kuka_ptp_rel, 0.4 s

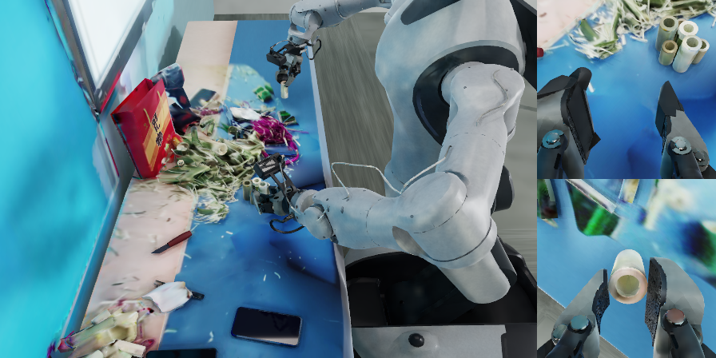R joints -148 -10 136 -85 -31 -49 31, 322 -537 103, 30 28 -91, 68 -73 0, 26. L joints 0 -27 37 -116 20 11 14, 398 116 165, 58 -69 -43, -77 -64 0, 41. Camera 388 916 942, 0 -74 -67, -100 1 -1

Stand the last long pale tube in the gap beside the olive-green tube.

R: PTP_REL {A1 -0.05, A2 -0.26, A3 2.36, A4 -9.75, A5 5.31, A6 4.98, A7 8.35}
R: GRIP(14.9)
L: GRIP(42.8)
